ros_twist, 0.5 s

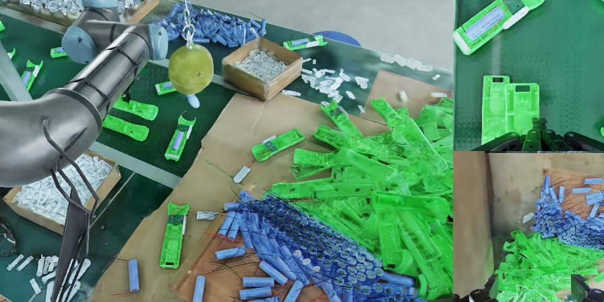R 369 -288 417, 48 -2 -88, -2 100 -3, 87. L 738 616 63, 0 0 -100, 100 4 0, 2. Camera 160 -10 773, 57 28 -77, 45 -89 0

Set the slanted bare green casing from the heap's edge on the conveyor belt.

right_twist: {linear: {x: 0.000, y: 0.000, z: 0.000}, angular: {x: 0.00, y: 0.00, z: 0.00}}
right_gripper: {position: 0.087}
left_twist: {linear: {x: 0.013, y: 0.004, z: -0.014}, angular: {x: 0.00, y: -0.01, z: -0.01}}
left_gripper: {position: 0.000}
